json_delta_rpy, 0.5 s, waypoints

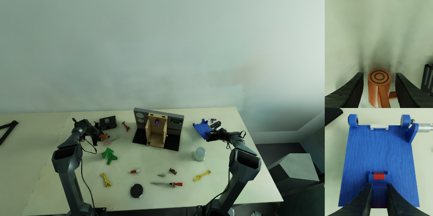R 456 -400 65, 58 29 -76, 46 -89 0, 18. L 476 370 22, 18 -16 -97, 98 12 16, 43. Camera -54 -41 936, 66 -3 -75, -3 -100 1

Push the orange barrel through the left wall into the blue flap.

{"right": {"rotation": {"roll": 0.0, "pitch": -0.1, "yaw": 0.0}, "grip": 0.00}, "left": {"position": {"x": -0.2, "y": -3.9, "z": -2.3}, "rotation": {"roll": 0.5, "pitch": -0.1, "yaw": -0.7}, "grip": 0.00}}
